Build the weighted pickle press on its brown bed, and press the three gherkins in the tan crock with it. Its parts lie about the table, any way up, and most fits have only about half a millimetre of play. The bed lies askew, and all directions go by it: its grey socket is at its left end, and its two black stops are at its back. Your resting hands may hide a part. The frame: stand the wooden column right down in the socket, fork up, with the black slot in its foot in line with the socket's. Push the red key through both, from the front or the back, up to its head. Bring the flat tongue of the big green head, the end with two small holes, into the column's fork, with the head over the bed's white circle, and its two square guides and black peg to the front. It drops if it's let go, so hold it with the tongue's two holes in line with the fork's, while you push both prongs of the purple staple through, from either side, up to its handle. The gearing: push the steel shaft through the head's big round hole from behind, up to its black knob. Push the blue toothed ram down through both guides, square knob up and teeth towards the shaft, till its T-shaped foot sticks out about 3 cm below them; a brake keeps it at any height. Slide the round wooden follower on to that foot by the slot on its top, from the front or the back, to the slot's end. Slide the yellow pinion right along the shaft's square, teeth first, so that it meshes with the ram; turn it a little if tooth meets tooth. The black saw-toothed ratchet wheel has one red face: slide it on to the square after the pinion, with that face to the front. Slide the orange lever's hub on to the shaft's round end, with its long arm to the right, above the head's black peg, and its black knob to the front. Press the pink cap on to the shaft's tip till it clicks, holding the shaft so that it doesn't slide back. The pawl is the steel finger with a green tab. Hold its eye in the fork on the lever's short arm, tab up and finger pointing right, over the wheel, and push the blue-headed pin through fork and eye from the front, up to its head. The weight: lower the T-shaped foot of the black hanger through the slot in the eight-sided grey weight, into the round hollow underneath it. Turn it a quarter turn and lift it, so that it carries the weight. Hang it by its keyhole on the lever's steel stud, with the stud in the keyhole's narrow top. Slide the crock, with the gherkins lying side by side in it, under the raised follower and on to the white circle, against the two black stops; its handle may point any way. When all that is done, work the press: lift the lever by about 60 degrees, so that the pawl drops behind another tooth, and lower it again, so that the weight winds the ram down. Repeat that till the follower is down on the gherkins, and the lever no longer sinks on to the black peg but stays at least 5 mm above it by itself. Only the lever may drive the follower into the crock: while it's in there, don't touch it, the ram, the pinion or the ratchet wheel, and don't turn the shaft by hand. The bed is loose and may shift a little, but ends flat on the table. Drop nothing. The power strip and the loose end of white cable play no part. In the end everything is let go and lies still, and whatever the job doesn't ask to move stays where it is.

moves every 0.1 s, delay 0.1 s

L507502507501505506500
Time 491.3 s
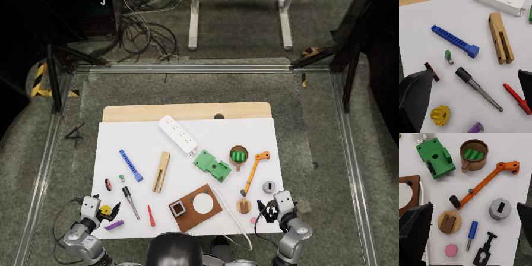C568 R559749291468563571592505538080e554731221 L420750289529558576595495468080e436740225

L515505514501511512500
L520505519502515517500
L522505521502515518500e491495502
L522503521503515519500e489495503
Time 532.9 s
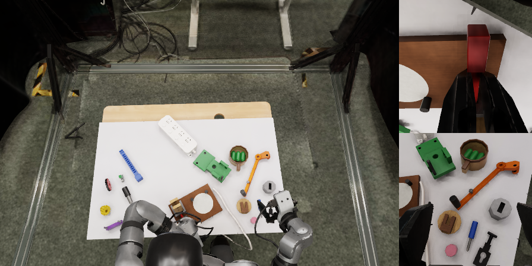C568 R559749291467563571592505538080e554731221 L485789271491598517411500454008e455719273

L500498505
L500498506502498500494
L498498508
L497498510
L497498511
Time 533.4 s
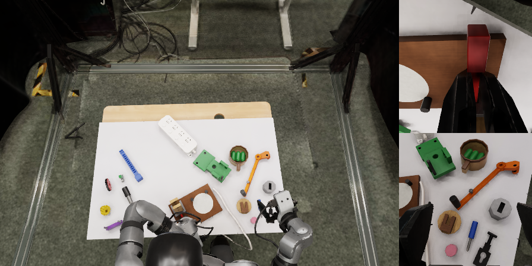C568 R559749291467563571592505538080e554731221 L485789272491598517411500454008e454719274

L496498512502497500494
L496498513502497500494
L496498513502497500494
L496498511502497501494
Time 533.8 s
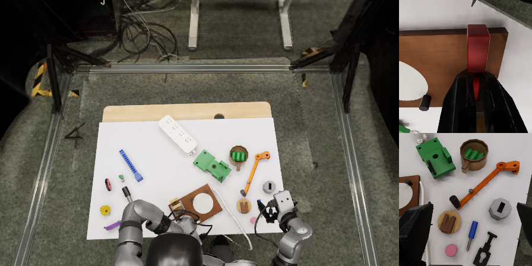C568 R559749291467563571592505538080e554731221 L484789274491598517411500454008e453719274

L498498508
L498498507
L499497506
L499497506
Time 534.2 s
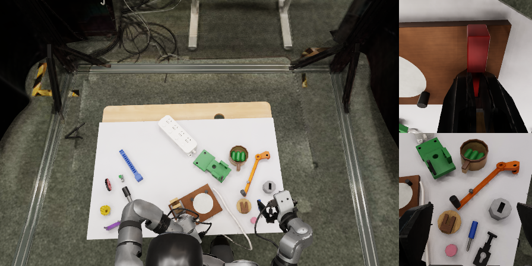C568 R559749291467563571592505538080e554731221 L484789274491598517411500453008e453718274

L500497506
L500498506
L500498506
L498498506501499500494
L497499505500500500494
L497499505
L498499504
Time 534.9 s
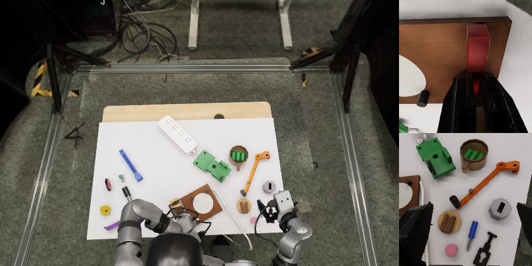C568 R559749291467563571592505538080e554731221 L483789275491598517411500454008e452718274

L498499503
L498499503
L498499503
L499499503
L499499503
L499499502
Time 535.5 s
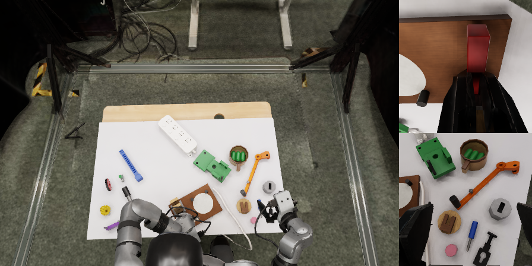C568 R559749291467563571592505538080e554731221 L483789275491598517411500454008e452718274

L499499502
L499499502
L499499502
L499499502
L499499502
L499499502
L499499502500499500520
L499499502500499500520
L504486498498499499516
L508473492496499498500
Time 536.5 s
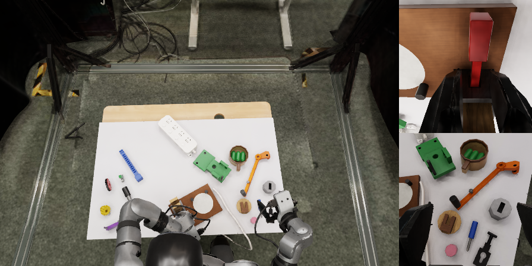C568 R559749291467563571592505538080e554731221 L483787277491598519412501452026e451716275

L508473491496499498500
L512473488493498496500
L516470487491497495500
L519465487490496493500
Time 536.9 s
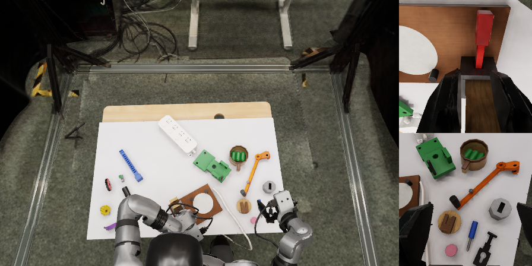C568 R559749291467563571592505538080e554731221 L486776276494599514414502449027e451711277

R495502497497495498500 L522465486488495491500
R489503493494491496500 L523465487487494490500
R486504492493489496500 L523468489489495490500
R479507492493487496500 L524467491489495489500
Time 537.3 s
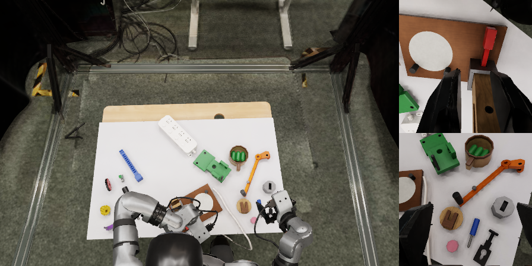C568 R556749289464567565589504545080e556729221 L493764274503600502419503441027e450707278

R475511492492485496500 L524465493488494488500
R478511493494487496500 L520471496490495490500
R474514492495487497471 L519474498491495489500
R469516491495486498471 L518475500491494489500
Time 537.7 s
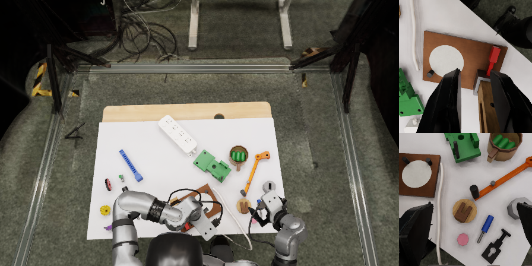C568 R549752286457573554581505558069e557728220 L499755272514599491424505435027e449706278

R468516492496487499482 L517476501491494488500
R467517491497487500468 L514479502491494488500
R465518491499488500471 L513480503492495488500
R463519490499488500482 L513480503492495488500
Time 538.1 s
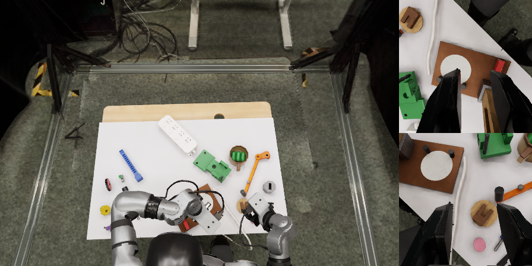C568 R537758283449575543571508570026e556729219 L503747274528595484431508428027e447707278

R462519490500488501481 L512481504492495488500
R462519489501488502483 L509483506492494487500
R462519489502489503491 L508484507492494487500
R462520488502489504500 L507486507493494487500
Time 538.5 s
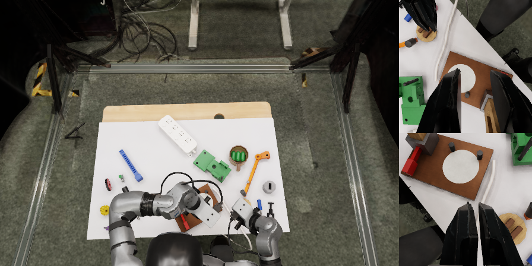C568 R525764279442573537561509579004e552731217 L505742276541589479438510422027e444709276

R462520488502489504500 L506487508493493486500
R462520487503489505500 L504488508494493487500
R462520486504490505500 L502489508494493486500
R462521485505490506500 L501490508495493486500
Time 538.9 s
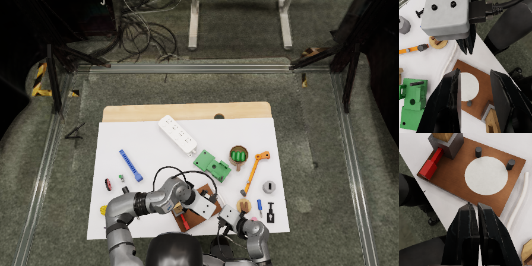C568 R513771275435569532552509585004e548732215 L506739278555580477447512416027e440713274

R463520485505490506500 L499491508495493487500
R462520483506489507500 L497491509495493486500
R462521481507489508500 L494493510494492485500
R468517483506491508500 L495494508495493487500
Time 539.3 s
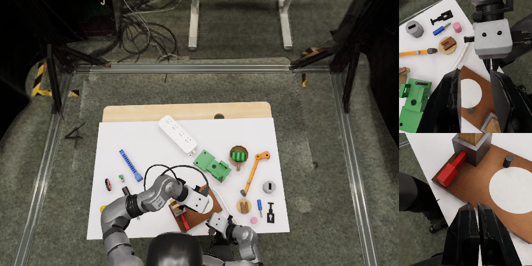C568 R503778270427562530542506591004e544733213 L504738281568570478458513410027e435717269

R469517482506491509500 L492494508496492485500
R467518480506490509500 L488495509495490484500
R466520483507490510500 L481497511495487482500
R468519486507491509500 L480495511496487482500
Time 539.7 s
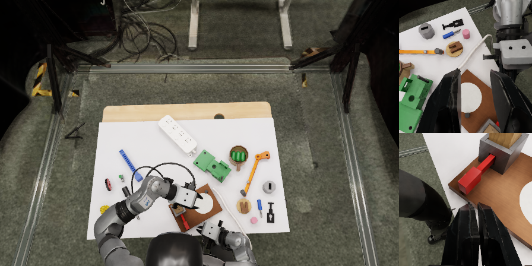C568 R494785265419553527533502594004e542735215 L499739284580557483472512405027e429722261

R479513490504494507500 L475497510496486482500
R488506491501496504500 L473497509497485483500
R492500493499497502500 L468498508497484484500
R493499496 L465497507498483485500
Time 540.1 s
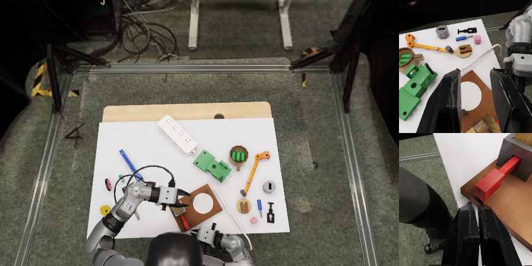C568 R491789264416548525529500596004e540737218 L488741286591542497492508401027e422726248

R493499496 L462498505499483486500
R493498497 L461498503499483487500
R493498497 L472496503501487491500
R493498497 L471496501501487492500
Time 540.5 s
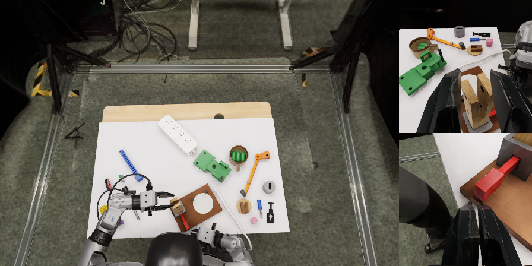C568 R491789264416549525529500596004e540737218 L475743286594531514513504401027e418726235

R493498497 L467498498500486493500
R493498497 L467500497499487494500
R493498497 L466498497500487495500
R493498497 L464499495500487496500
